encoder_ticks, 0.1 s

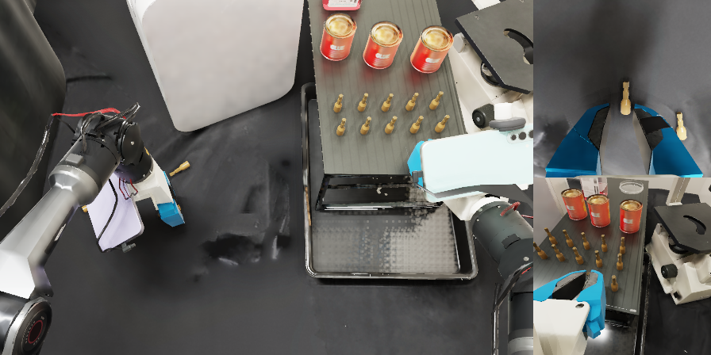R joints -17 65 -48 42 31 83, 396 -283 204, 82 9 -57, 11 -99 0, 6. L joints -12 105 -79 -4 65 11, 352 145 25, 6 -9 -99, 93 37 2, 26. Camera 47 -20 886, 40 -1 -92, 1 -100 2
1860,2787,1507,2528,2405,2997,6,1912,3238,1152,1999,2786,2173,26

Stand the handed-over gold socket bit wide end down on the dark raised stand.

1858,2788,1516,2549,2397,2977,0,1908,3258,1148,1998,2766,2177,26
